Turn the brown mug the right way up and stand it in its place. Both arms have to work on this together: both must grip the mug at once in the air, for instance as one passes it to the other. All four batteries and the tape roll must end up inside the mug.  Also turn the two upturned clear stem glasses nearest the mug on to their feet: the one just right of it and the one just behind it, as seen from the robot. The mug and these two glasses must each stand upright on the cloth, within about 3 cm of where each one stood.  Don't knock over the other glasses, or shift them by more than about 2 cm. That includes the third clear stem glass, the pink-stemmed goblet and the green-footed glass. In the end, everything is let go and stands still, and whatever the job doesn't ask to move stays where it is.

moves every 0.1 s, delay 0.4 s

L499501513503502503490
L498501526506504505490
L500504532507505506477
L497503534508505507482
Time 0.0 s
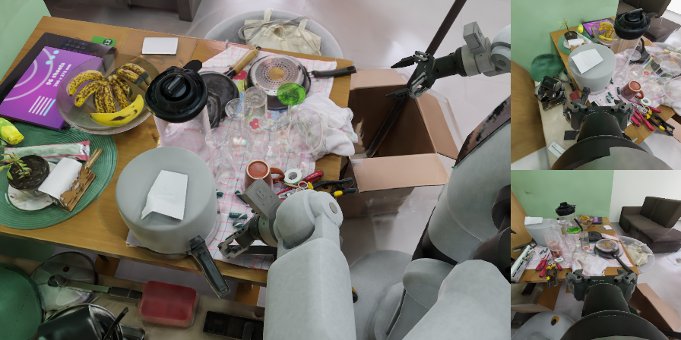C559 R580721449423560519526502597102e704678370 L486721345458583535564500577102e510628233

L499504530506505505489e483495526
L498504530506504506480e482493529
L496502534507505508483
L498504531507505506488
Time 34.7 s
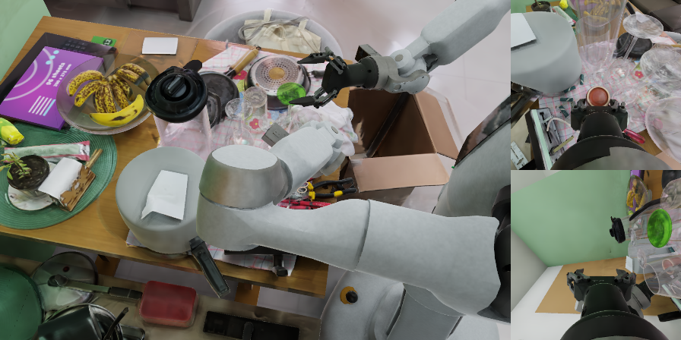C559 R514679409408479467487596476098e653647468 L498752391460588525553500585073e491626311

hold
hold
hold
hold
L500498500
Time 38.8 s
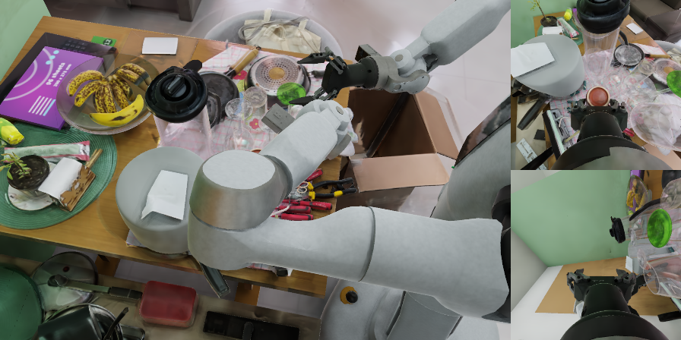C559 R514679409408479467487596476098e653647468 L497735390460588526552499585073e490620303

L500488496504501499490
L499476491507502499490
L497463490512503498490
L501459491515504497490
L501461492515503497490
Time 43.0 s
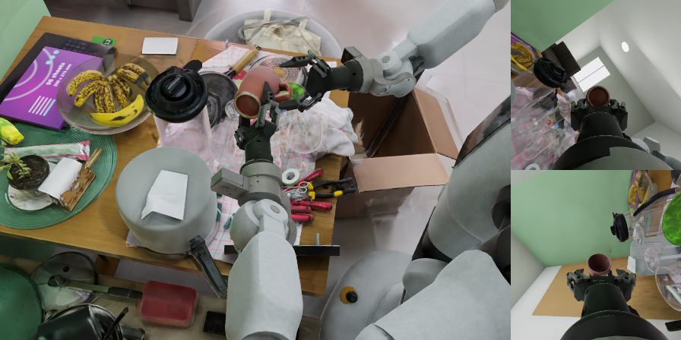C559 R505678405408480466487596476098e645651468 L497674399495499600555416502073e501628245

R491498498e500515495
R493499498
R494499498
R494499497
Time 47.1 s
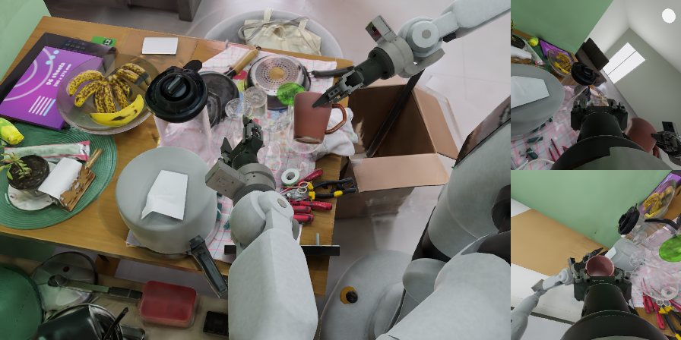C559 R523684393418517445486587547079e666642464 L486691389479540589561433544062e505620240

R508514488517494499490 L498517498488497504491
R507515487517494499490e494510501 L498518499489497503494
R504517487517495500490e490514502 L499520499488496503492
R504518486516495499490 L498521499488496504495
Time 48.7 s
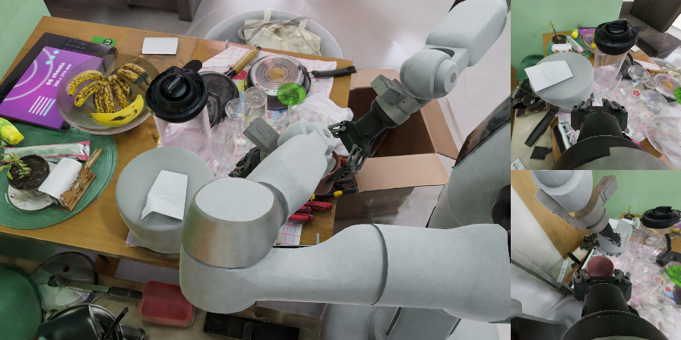C559 R530714376434569469465509593079e640658467 L484727385452580536554494584030e490612289

R490517499511497499490e461497495 L495519501496498501500
R488516497510497500490e459491495 L496521500495498501500
R491510500507498500490 L497513501497499501500
R493509500505499500490 L497509501
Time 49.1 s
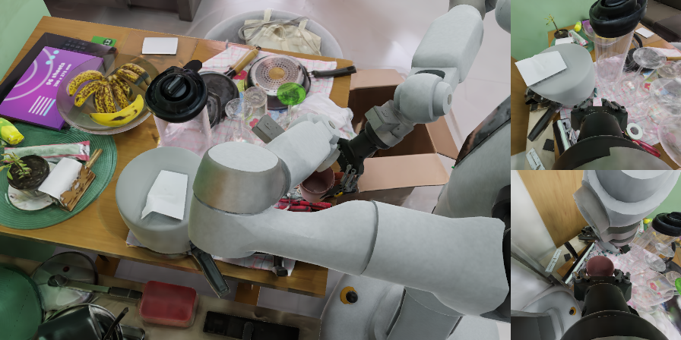C559 R528723372437575481458488590079e621662465 L485739385448583521550510586025e491618306

R493508502505499500490e477488497 L497509500
R493508501504499500490e474482498 L498508501
R492505503504500500490 L498506501
R494505504504500500490 L499505501
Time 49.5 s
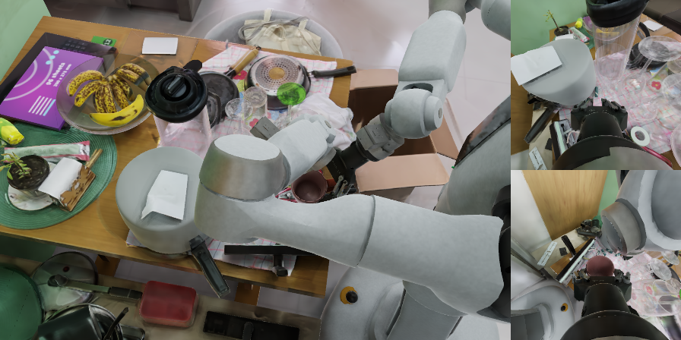C559 R524728371438577487454478586079e608660463 L483745386446583516548514586025e491622312

R495504502503500500490e482484497 L499506501
R495504503503500500490e478478497 L499506501
R494503504504499501490 L499505501
R495504504503500501490 L500504501
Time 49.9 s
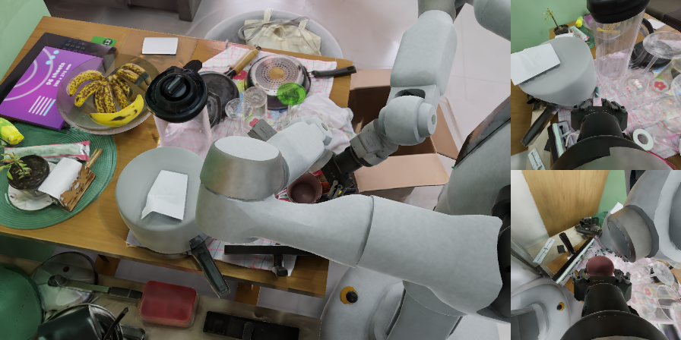C559 R522730370438578490453474585079e600656461 L481747386446583516548515587025e491623312

R497502502e489488498 L501503501
R499501502e491488499 L501502500
R498500504 L501502500
R499501503 L501502500
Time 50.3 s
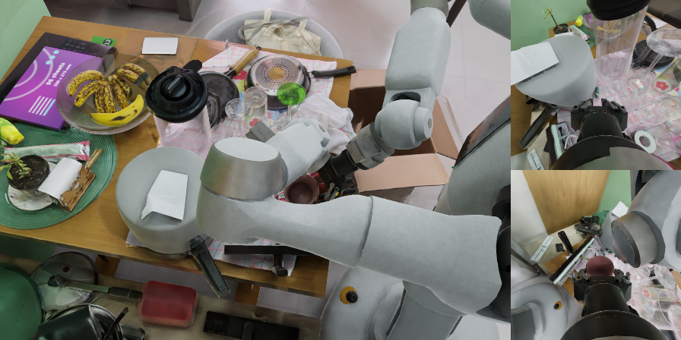C559 R520732370439578491452472583079e594651460 L481749386446583516548515587025e491624312

R499500503
R500501502
hold
hold
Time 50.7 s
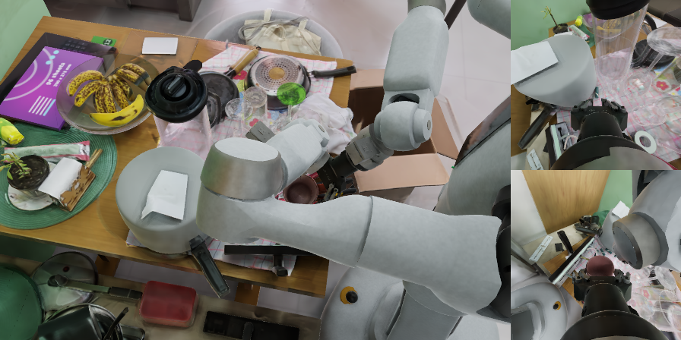C559 R520732370438578492452471583079e592649460 L481749386446583516548515587025e491624313

hold
hold
L496507502
L491515503
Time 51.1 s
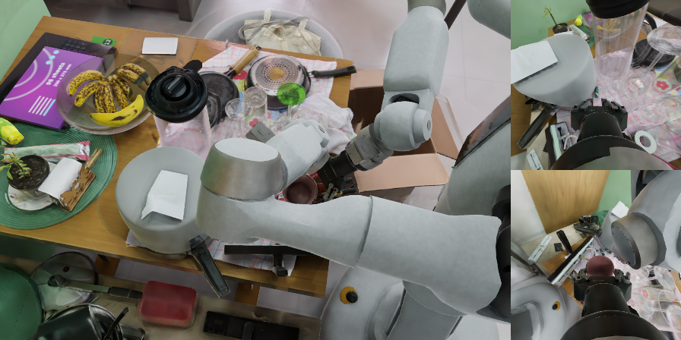C559 R520732371438578493453471583079e592649460 L481750386446583516548515586025e491625313

L488518502
L488516502499499500500
L491511502
L493508502
L494508501
L495507501
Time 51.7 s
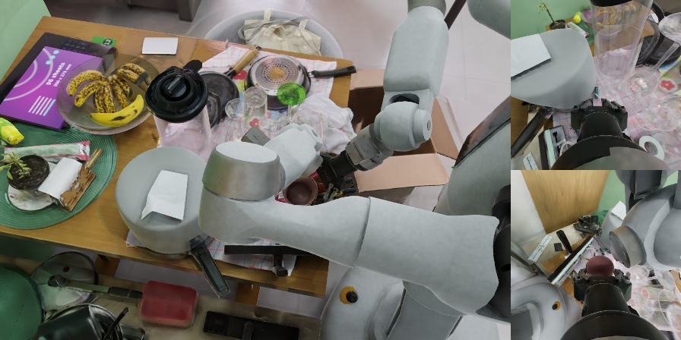C559 R520732371438578493453470583079e592649460 L478755387447583516548514586025e492628314

L495506500e502499505
L496505501e502498506
L495503501
L496500501
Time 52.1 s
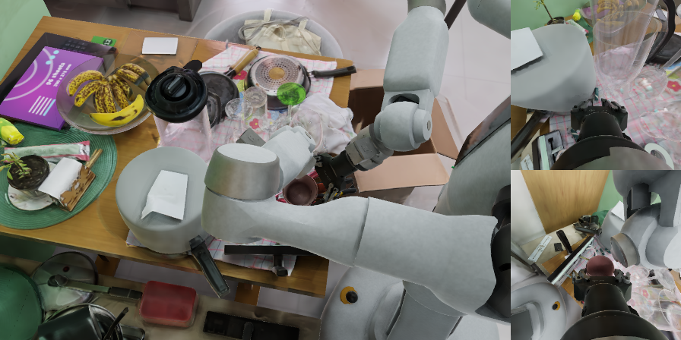C559 R520732371438578493453471583079e592649460 L475759388447583515548515586025e492631315

L498502500
L498504500
L498503500
L498501500500500500475
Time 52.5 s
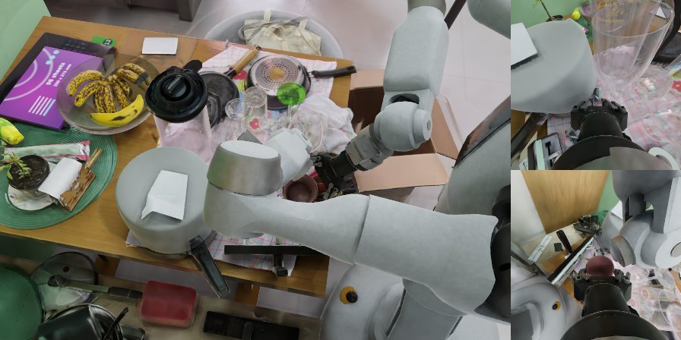C559 R520732371438578493453471583079e592649460 L474761388446583515548515586025e493631317

L500500501500500500475
L500500500500500500486
L500500500500500500488
L500500499500500500488
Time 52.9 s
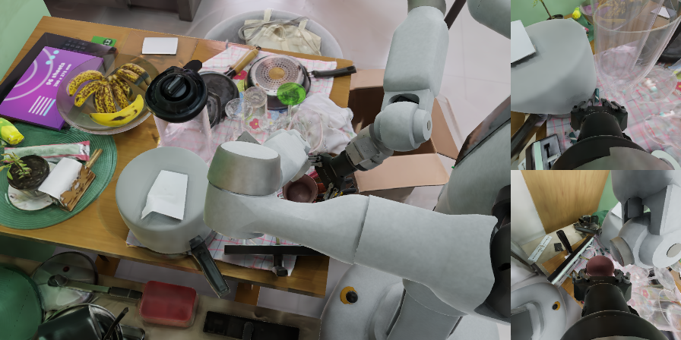C559 R520732371438578493453471583079e592649460 L473762388446583515548515586020e493632317

L500500499500500500488
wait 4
L510491496
L521482491
L529472490500501498490
L532467489501502496490
L530458490502503494490
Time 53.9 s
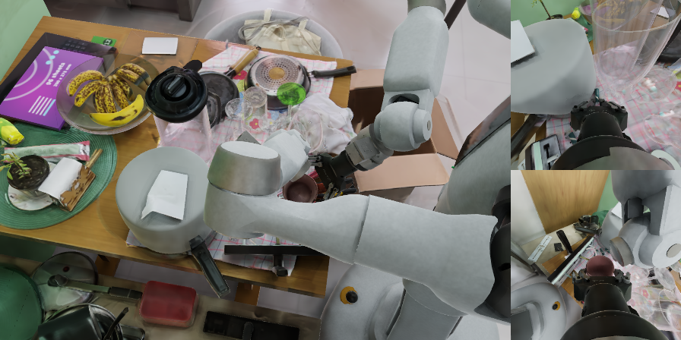C559 R520732371438578493453471583079e592649460 L474762388446583515548515586013e493631317

L529454488502505491490
L525448489503506489490e495471443
L523446489504507487490e498477434
L525447488504507486490
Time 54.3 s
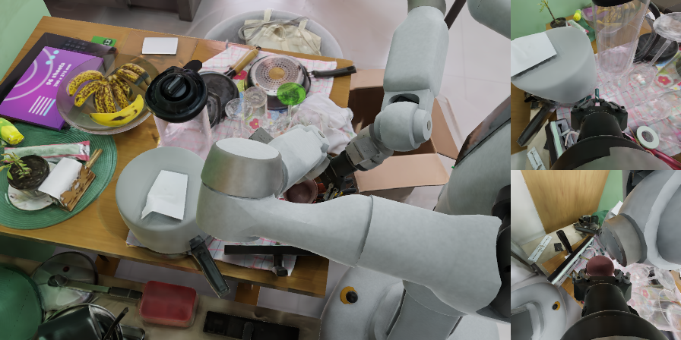C559 R520732371438578493453471583079e592649460 L482753384448584516549514586013e492624313

L528448488505508485490
L533455486505509484490e511494438
L535461483505508484490e512503442
L535474485504508485490
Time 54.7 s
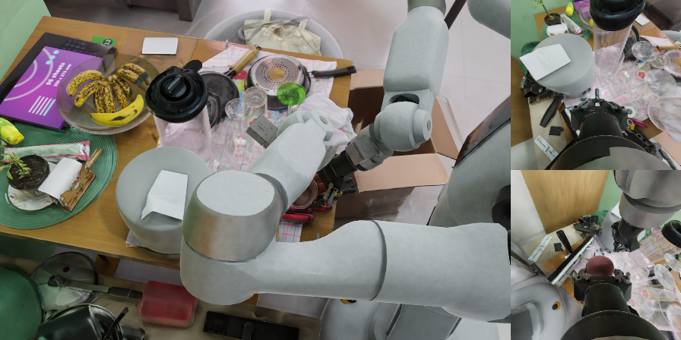C559 R520732371438578493453471583079e592649460 L493733378464591521557503582013e490612291

L532483487504507488490
L528490488503505490490
L528502493503505490490
L529512497503506489490
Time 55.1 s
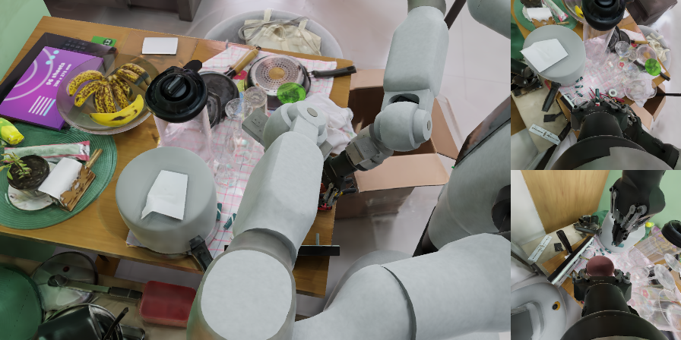C559 R520732371438578493453471583079e592649460 L508714370492595531565482573013e495609264

L520512497501504493490
L508518504
L505526511
L504519506
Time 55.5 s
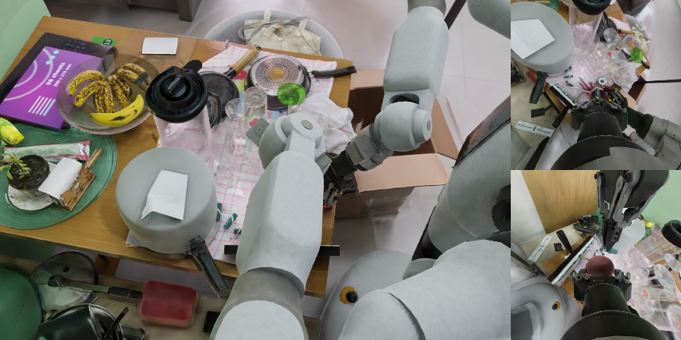C559 R520732371438578493453471583079e592649460 L520712366510593535568467566013e498611255

L501516506
L500518509e494501517
L502519507e494502518
L500511504
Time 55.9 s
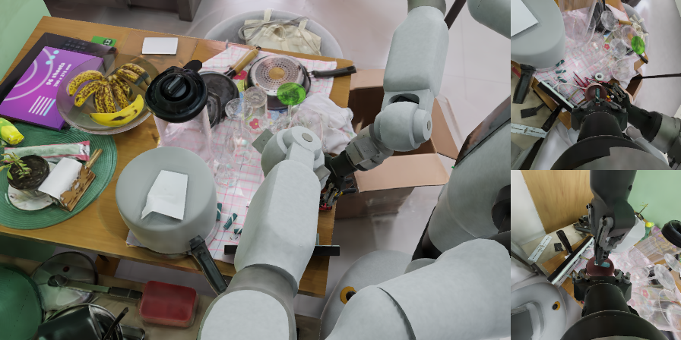C559 R520732371438578493453471583079e592649460 L525720367515592535568465564013e495615259

L500509504
L500510505
L500510505
L500507504
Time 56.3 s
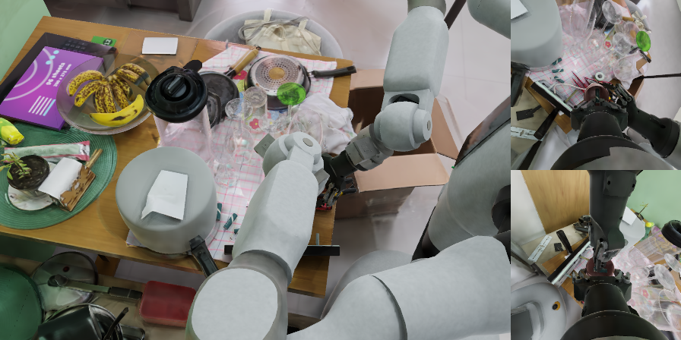C559 R520732371438578493453471583079e592649460 L526726370515592536568464564013e494616264

L499506503
L500505503
L500505503
L500505504
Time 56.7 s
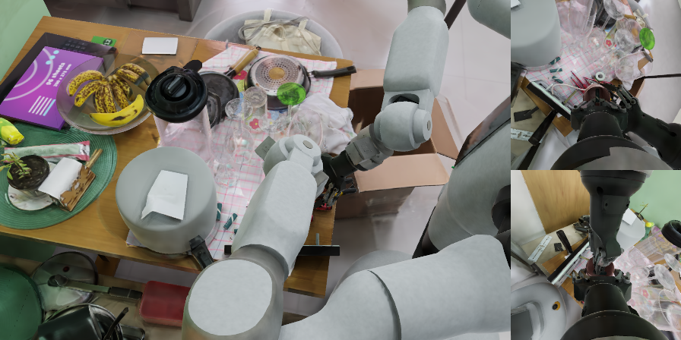C559 R520732371438578493453471583079e592649460 L526730371515592535568464565013e492617267

L499505503
L499503502
L499501502
hold
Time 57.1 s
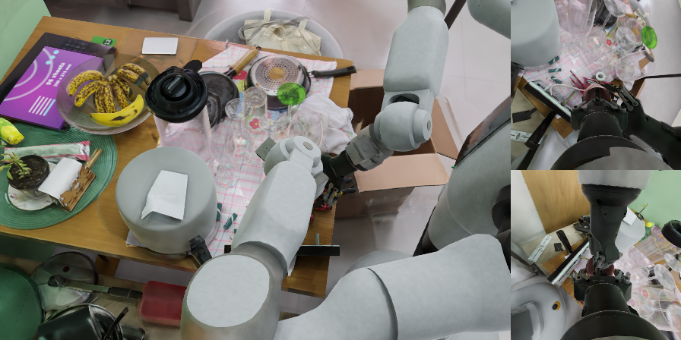C559 R520732371438578493453471583079e592649460 L526732372515592535568464565013e492619268

hold
hold
L500500501500500499514
L500500501500500499508
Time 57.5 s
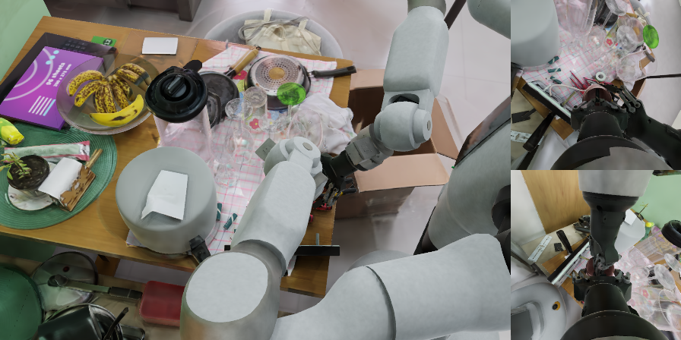C559 R520732371438578493453471583079e592649460 L526733372515592535568465565013e491619269

L500500500500500500505
hold
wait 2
L498487495
L497474490
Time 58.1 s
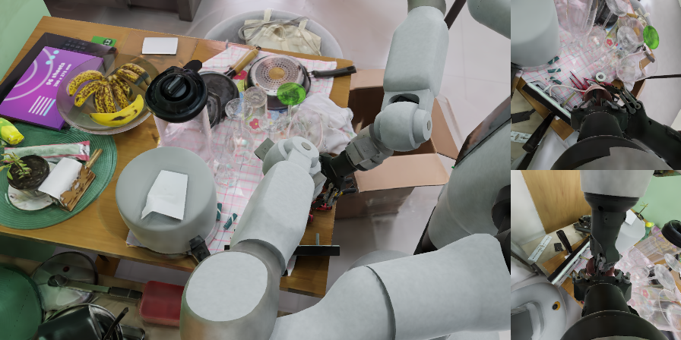C559 R520732371438578493453471583079e592649460 L526733373515592535567464565020e491619269

L494459487
L495453483
L491466488500507504500
L490483493499514507500
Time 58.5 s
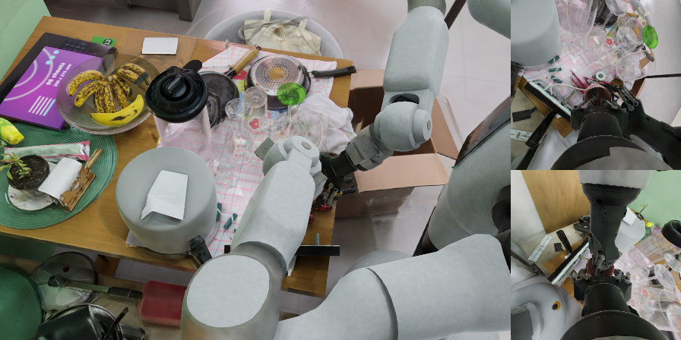C559 R520732371438578493453471583079e592649460 L526730371515592535567464565020e492618267

L488494497498516508500
L486498500498516509500e499479518
L487501500497515509500e500472522
L486502497497515509500
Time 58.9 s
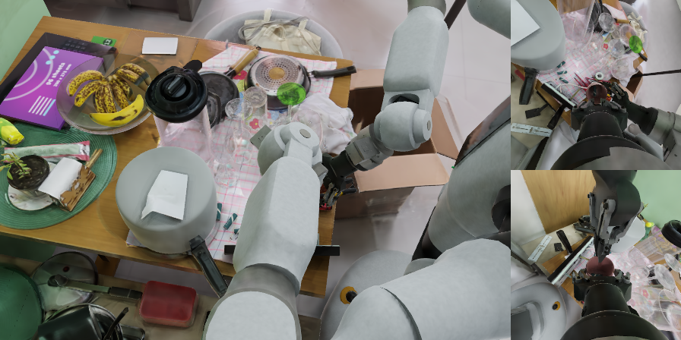C559 R520732371438578493453471583079e592649460 L523716365515593533573467560020e497611258

L485504498497516508505
L484505497497516508505e509459533
L481508497497515509500
L481510498497515509500
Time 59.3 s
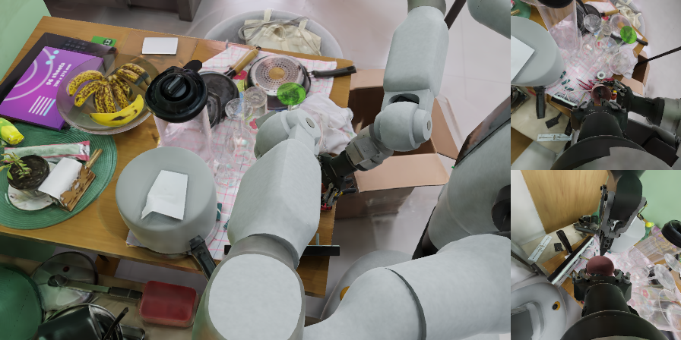C559 R520732371438578493453471583079e592649460 L519715365511595528587477544020e496605263

L482514498497515508500e503486527
L481516498497515508500e504487529
L478518499497515509500
L478520500497515509500
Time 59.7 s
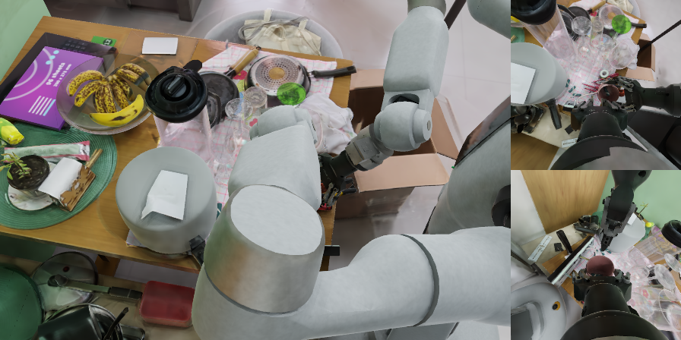C559 R520732371438578493453471583079e592649460 L513718364504597522598492519024e499591276

L478524499497515508500e503495534
L477525500497515508500e506492540
L473526498496515508500
L475526499497514507500
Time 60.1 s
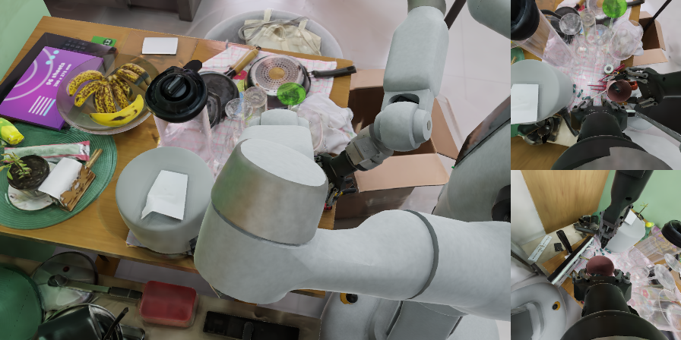C559 R520732371438578493453471583079e592649460 L505725364496598518600505495024e499587287

L483518499498508505500e506499528
L487514500499507504500e508496528
L485513500499508505500
L485513498498507504500
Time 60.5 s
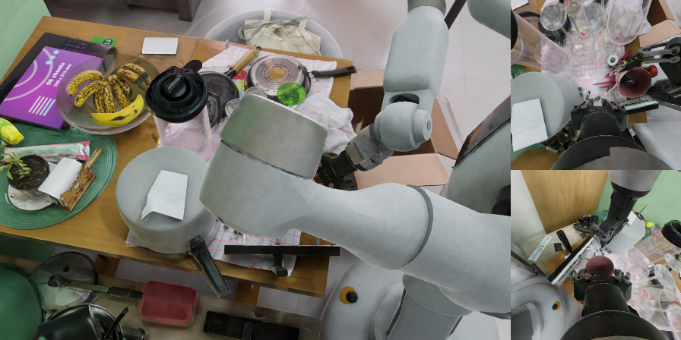C559 R520732371438578493453471583079e592649460 L496735364489598515595515472024e500587300

L489511499498506503500
L492506500499503502500
L494506499500503502500
L494506499500503502500
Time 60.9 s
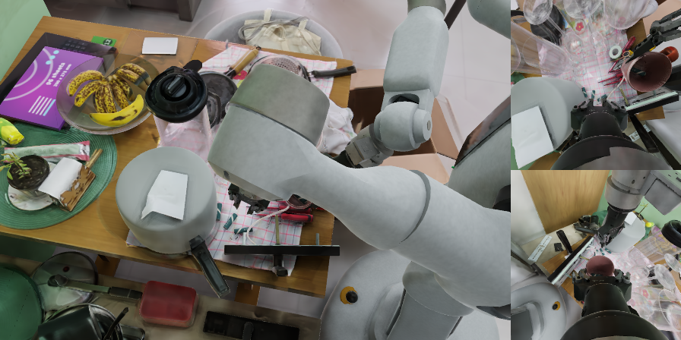C559 R520732371438578493453471583079e592649460 L490742364484598515590520461024e501588309

L495506498499502502500
L494504500499503502500
L495504500499503501500
L495505499500502501500e496506497
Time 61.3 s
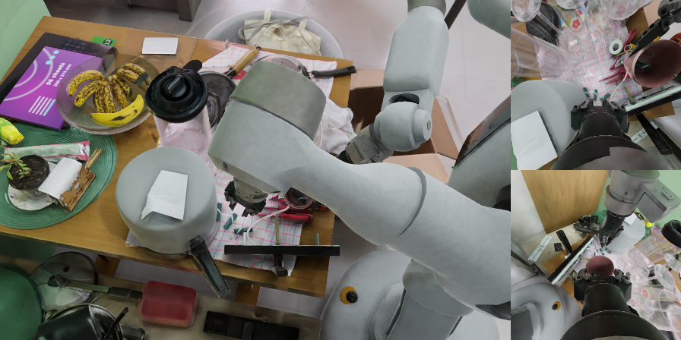C559 R520732371438578493453471583079e592649460 L487745364482597515587523455024e501590312

L495505499500502501500e496507496
L496503499
L497501500
hold
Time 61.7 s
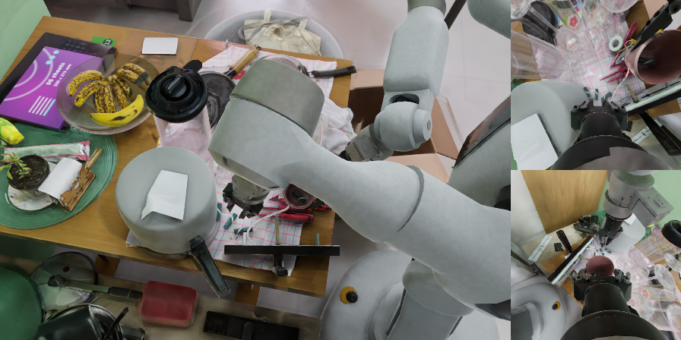C559 R520732371438578493453471583079e592649460 L486746364481597515584524452024e501591314

hold
hold
hold
L498508501500501501500
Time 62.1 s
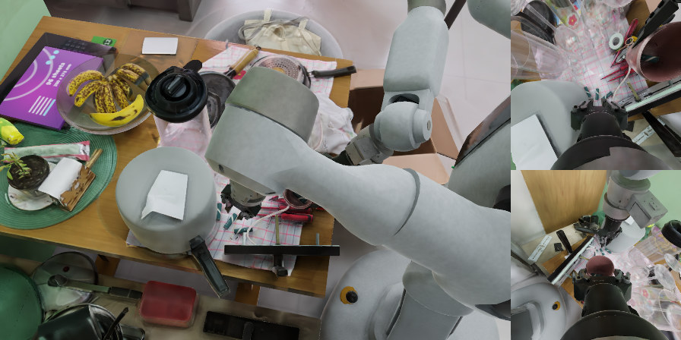C559 R520732371438578493453471583079e592649460 L485748364480597515583525451024e500593313

L496517502
L496522503499502500500
L494523503
L494522503e492523502
L495521502500501500500e492523500
L496514503
L497508502
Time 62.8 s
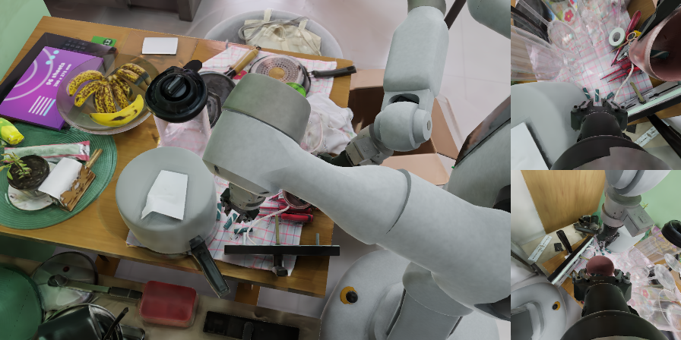C559 R520732371438578493453471583079e592649460 L484753365480597515582525449024e498598315

L499503502500500500475
L500501502500501500475
L501500501500501500486
L500500501500500500488
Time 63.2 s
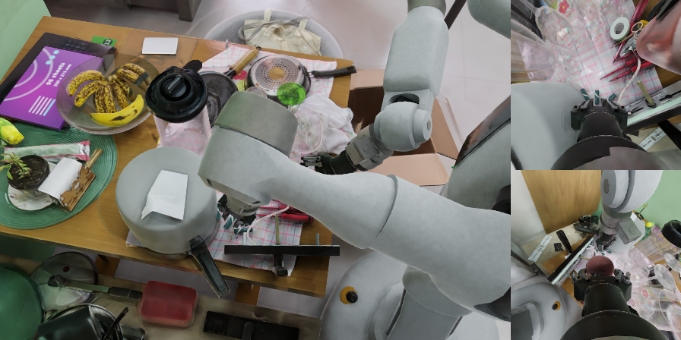C559 R520732371438578493453471583079e592649460 L482762366480597515582525448024e496606317

L500500500500500500488
L501500500500500500488
L502486499
L504471498
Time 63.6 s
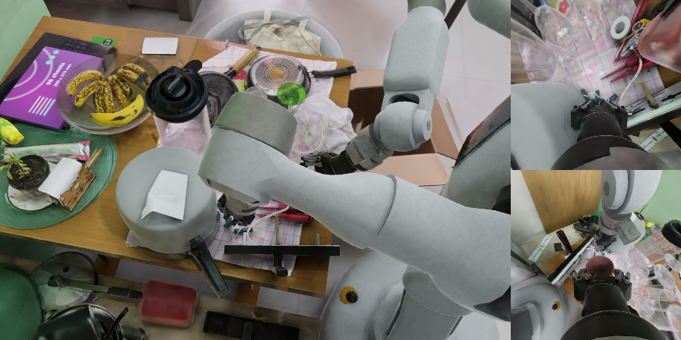C559 R520732371438578493453471583079e592649460 L481762366480597515582525448013e496605316

L506458496
L512455494501501499490e508463476
L521453492502502496490e511460470
L527451490503503495490
L530451490504503496490
L533453488504503495490
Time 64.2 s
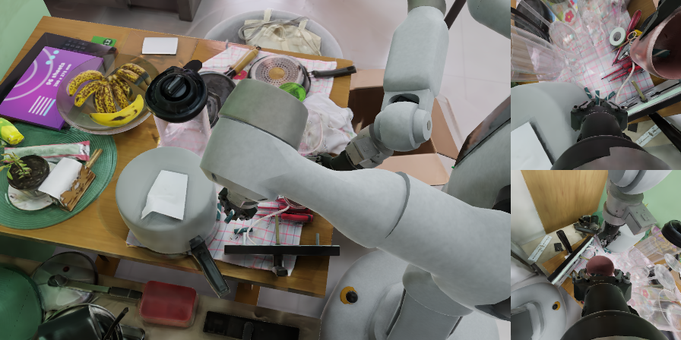C559 R520732371438578493453471583079e592649460 L483750365481597515581525447013e498596312

L540457492504504494490
L543461497505505494490e523470473
L543476504504505494490e515481486
L537488507503503495490
